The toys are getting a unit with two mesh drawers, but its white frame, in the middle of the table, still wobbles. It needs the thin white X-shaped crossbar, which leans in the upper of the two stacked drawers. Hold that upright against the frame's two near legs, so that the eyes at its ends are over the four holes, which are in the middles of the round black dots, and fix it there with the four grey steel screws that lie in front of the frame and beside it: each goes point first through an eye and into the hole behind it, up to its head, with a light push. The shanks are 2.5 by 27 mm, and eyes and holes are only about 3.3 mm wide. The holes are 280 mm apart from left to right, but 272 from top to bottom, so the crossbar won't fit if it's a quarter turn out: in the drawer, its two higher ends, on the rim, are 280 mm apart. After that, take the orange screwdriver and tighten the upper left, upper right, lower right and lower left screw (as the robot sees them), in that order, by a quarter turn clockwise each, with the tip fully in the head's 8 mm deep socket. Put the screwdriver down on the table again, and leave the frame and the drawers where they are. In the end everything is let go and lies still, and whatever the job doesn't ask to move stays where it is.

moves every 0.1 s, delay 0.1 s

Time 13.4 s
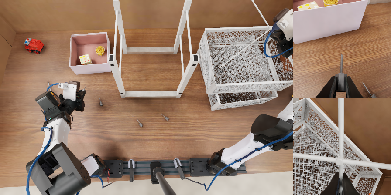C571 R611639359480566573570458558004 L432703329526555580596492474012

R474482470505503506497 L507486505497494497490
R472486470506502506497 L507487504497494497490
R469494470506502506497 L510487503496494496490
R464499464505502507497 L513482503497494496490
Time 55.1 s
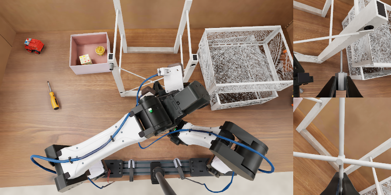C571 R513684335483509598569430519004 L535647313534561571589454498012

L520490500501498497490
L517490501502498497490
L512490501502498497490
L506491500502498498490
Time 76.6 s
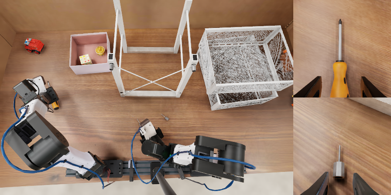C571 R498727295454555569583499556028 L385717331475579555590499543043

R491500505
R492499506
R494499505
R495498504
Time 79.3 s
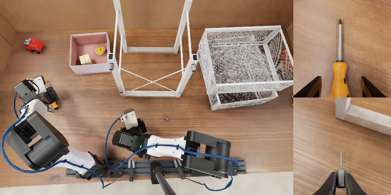C571 R484721305479562576595495530013 L385717331475579555590499543043

R481484515506520509490
R486484516507516509490
R491487516506513505490
R491489517506512504490
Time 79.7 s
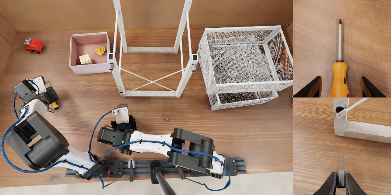C571 R477717309492558581599498511013 L385717331475579555590499543043

R493491516506510504490
R496493514505509503490
R500495511504507501490
R502497512503505501490
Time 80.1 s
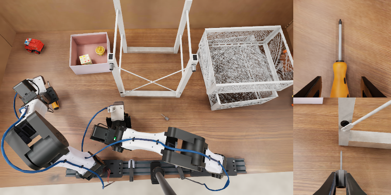C571 R474714312497555583600499504013 L385717331475579555590499543043

R503498512503504501490
R503499513502503501490
R502499513502502501490
R501499513
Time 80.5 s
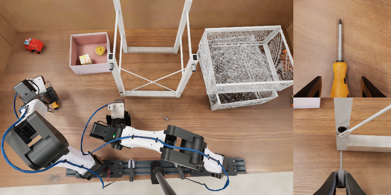C571 R474714314499555584600500501013 L385717331475579555590499543043

R502500510
R502500507
R501501504
R501501503
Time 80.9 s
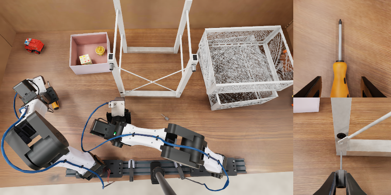C571 R474714317499554584600502500013 L385717331475579555590499543043

R501501503
R501501503
R501501503
R501501503
hold
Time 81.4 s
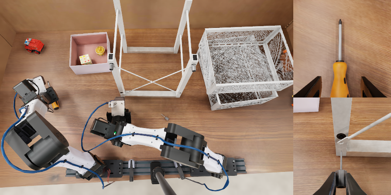C571 R474714317499554584600501500013 L385717331475579555590499543043

hold
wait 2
R499499501
R499499502
R499499504
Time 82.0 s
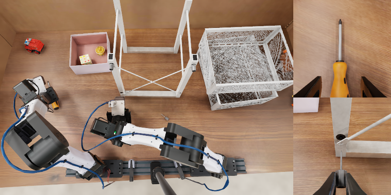C571 R474714318500553585600501500013 L385717331475579555590499543043

R500499505
R500500504
R500501504
R499501502
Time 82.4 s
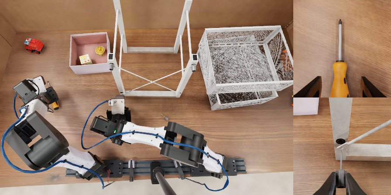C571 R474714319500553585600501499013 L385717331475579555590499543043

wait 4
R499501500
R500501501
R500501502
R500501502
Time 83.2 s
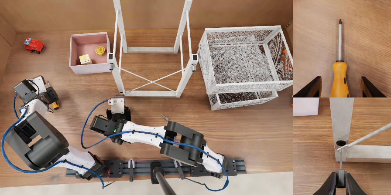C571 R474713320500553585600501500013 L385717331475579555590499543043

hold
R499501501
R499501502
R499501503
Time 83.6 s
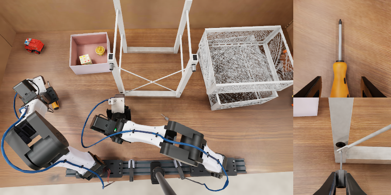C571 R474713321500553585600501500013 L385717331475579555590499543043

R499501503
R499501503
R499500503
R499500502
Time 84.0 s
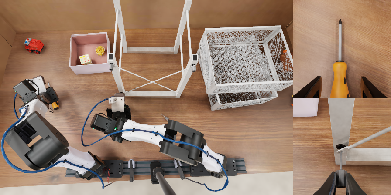C571 R474714322500553585600501500013 L385717331475579555590499543043

R500500503
R500500503
R500499504
R500499503
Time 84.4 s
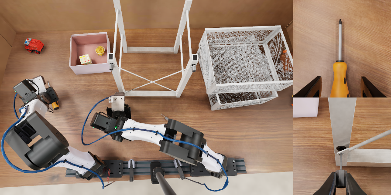C571 R474714323500553585600501500013 L385717331475579555590499543043

R500499504
R500499504
R500499504
R500499503
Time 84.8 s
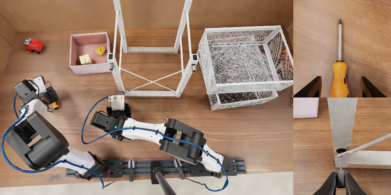C571 R474714324500553584600501500013 L385717331475579555590499543043

R500499502
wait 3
R500500501501501500490
hold
R500500502502502500490
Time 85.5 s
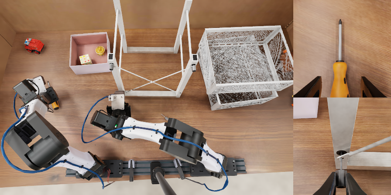C571 R474714324500553585600501500013 L385717331475579555590499543043

R500500503502502500490
R500500503
R500500503
R500500504
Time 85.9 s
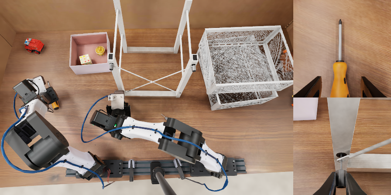C571 R474714325501552585600500499013 L385717331475579555590499543044

R500500506
R500500507
R500500508
R500500507
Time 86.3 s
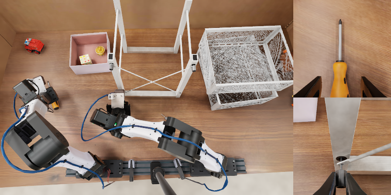C571 R474714327501552585600501498013 L385717331475579555590499543044

R500500505
R500500504
R500500503
R500500502
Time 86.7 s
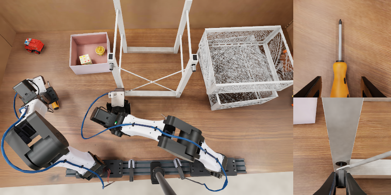C571 R474714328501552586600501498013 L385717331475579555590499543044

R500500502
R500500502
R500500502
R500500502
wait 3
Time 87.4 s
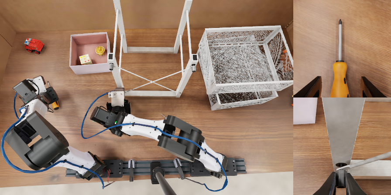C571 R474714328501552586600501498013 L385717331475579555590499543044

hold
R500500500500500500520
R500500500500500500520
R501500500500500500516
R500502497
R499502495
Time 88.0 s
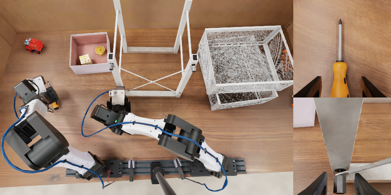C571 R474713330502551586600502497032 L385717331475579555590499543044

R499502495
R500502489
R501502484
R501502477
R501501472
R515500471495498498500
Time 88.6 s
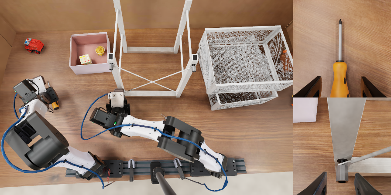C571 R473714326501552585600500499032 L385717331475579555590499543044

R529499473490495495500
R539495478486491495500
R538488482484488497500
R539489485482485497500
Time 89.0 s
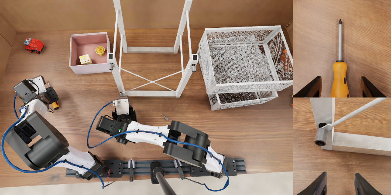C571 R480718318502559580600492504032 L385717331475579555590499543044

R541495487481484496500
R528499489486487497500
R527501486487484498500
R532502484487482498500
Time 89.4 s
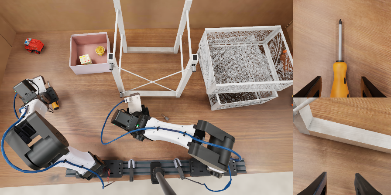C571 R493715316496572569598490516032 L385717331475579555590499543044

R530500486489485498500
R528497487490482501500
R531500484490479502500
R528501485492482501500
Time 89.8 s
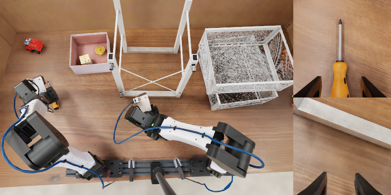C571 R503716313487580559594492533032 L385717331475579555590499543044

R527501484493480502500
R530503482493477503500
R527503484494481502500
R525502483496478504500
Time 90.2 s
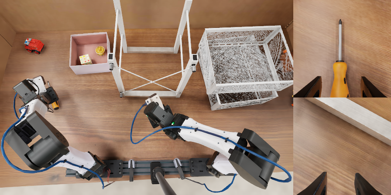C571 R513717311478583551589495546032 L385717331475579555590499543044

R526503482497477505500
R525504482497480504500
R517502482499479505500
R514502482501480506500
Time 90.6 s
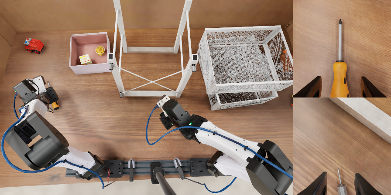C571 R524718309467583545580499561032 L385717331475579555590499543044

R515503481501481506500
R511502483501483506500
R507504484502485506500
R504506485502487505500
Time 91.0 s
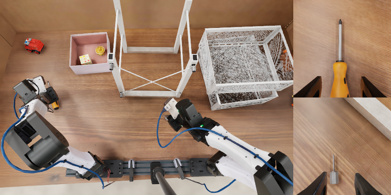C571 R529718307459581541572501570032 L385717331475579555590499543044

R503507485502488505500
R503507486502489505500
R503507486502490505500
R503507486501490504500
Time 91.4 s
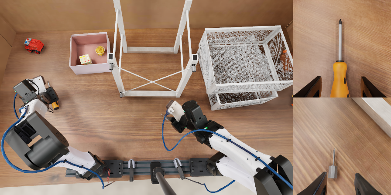C571 R531720305451578540564501577032 L385717331475579555590499543044

R502505487500492504500
R500503489500494503500
R498501490500495503500
R498501491500496503500
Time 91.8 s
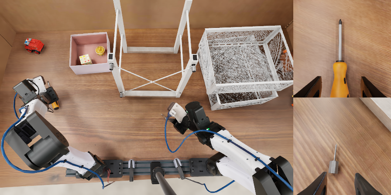C571 R531721304449577539560500580032 L385717331475579555590499543044

R499501491499497503500
R500502491499498503500
R500501493
R499501496
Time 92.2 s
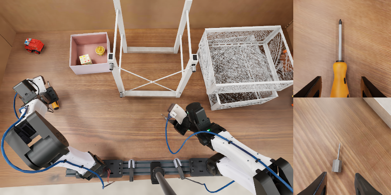C571 R531721303446576538559501581032 L385717331475579555590499543044

hold
hold
hold
hold
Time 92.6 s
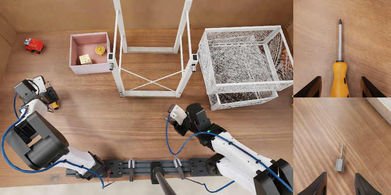C571 R531721302445575537558502582032 L385717331475579555590499543044

R499503501500502500500
R498505501500504499500
R498508501498505499500
R498512500497507498500
R498513500497508498500
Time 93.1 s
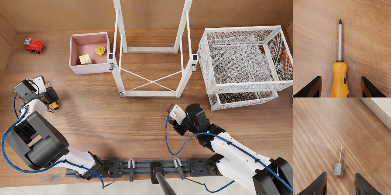C571 R530721303445573539559501580032 L385717331475579555590499543044

R499513500498508498500
R500513501498508498500
R500513502497508497500
R501512501497507497500
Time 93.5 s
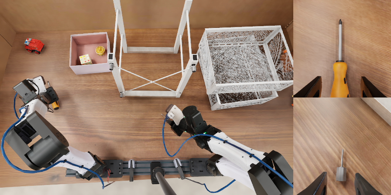C571 R528724303446573542563502578032 L385717331475579555590499543044

R501511502498506497500
R501510503499504498500
R501512501499503498500
R501511500498503498500
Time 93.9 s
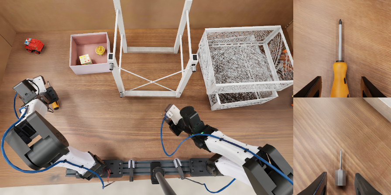C571 R528726304448574543566502575032 L385717331475579555590499543044

R502509499498502497500
R502506499499502498500
R501504500
R502505500499502498500
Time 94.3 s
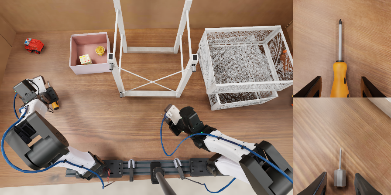C571 R528727304448574543566502575032 L385717331475579555590499543044

R502505500499502498500
R501503500
hold
hold
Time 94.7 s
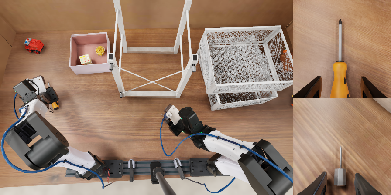C571 R528728304450575543567502574032 L385717331475579555590499543044

hold
hold
hold
hold
R499500500500500500468
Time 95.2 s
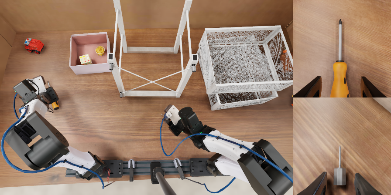C571 R528728304450575543567502574032 L385717331475579555590499543044

R499500500500500500468
R500500500500500500488
R500499501500500500488
R500500501500500500488
R502491502498504498505
R504483503496508495500
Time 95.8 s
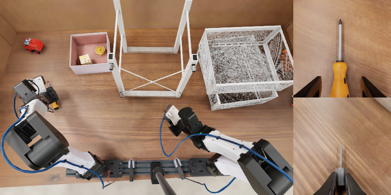C571 R528728304451576543567502574013 L385717331475579555590499543044

R506483506495513493490
R506486512497517492490
R507487516500520492490
R509490516501522491490
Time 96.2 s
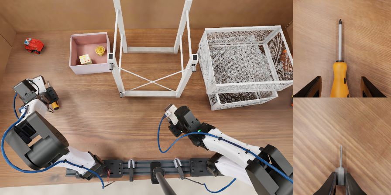C571 R532728302464585539575501566013 L385717331475579555590499543044

R512492515501523490490
R512491515503523489490
R512489516505523488490
R513488516507523488490
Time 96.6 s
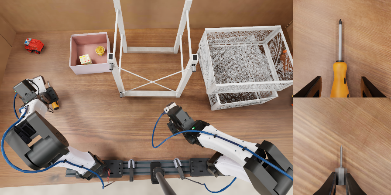C571 R536728302485590542586491551013 L385717331475579555590499543044

R513486516510523488490
R513483517512522487490
R511478519515521488490
R509475520518520488490
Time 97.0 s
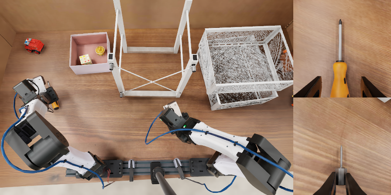C571 R541727303505589545590477536013 L385717331475579555590499543044

R507472521520518489490
R505469522522516489490
R503466528524514490490
R500465533525512491490
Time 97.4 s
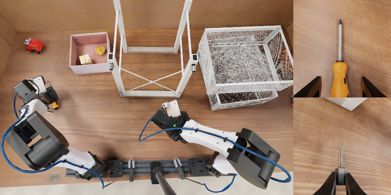C571 R544720307528579555589457515013 L385717331475579555590499543044

R500472530519509494490
R500479523513505496490
R501486518508503498490
R501489516506502499490
